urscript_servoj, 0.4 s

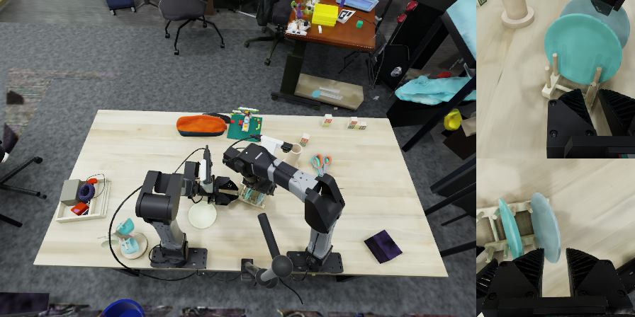R joints 50 105 89 -84 18 77, 236 -56 127, 13 -31 -94, -45 -87 23, 28. L joints -5 97 30 4 67 66, 252 51 57, 9 -93 -35, -100 -8 -6, 25. Camera -176 46 1004, 53 0 -85, 3 -100 2
servoj([0.8712, 1.8311, 1.5557, -1.4647, 0.3109, 1.3474]) # right
rq_move(177) # right
servoj([-0.0924, 1.6904, 0.5172, 0.0677, 1.1689, 1.1436]) # left
rq_move(188) # left

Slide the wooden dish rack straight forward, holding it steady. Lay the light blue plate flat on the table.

servoj([0.8565, 1.8061, 1.4583, -1.3972, 0.3113, 1.3358]) # right
rq_move(179) # right
servoj([-0.1511, 1.7092, 0.4746, 0.2234, 1.1057, 0.9472]) # left
rq_move(255) # left
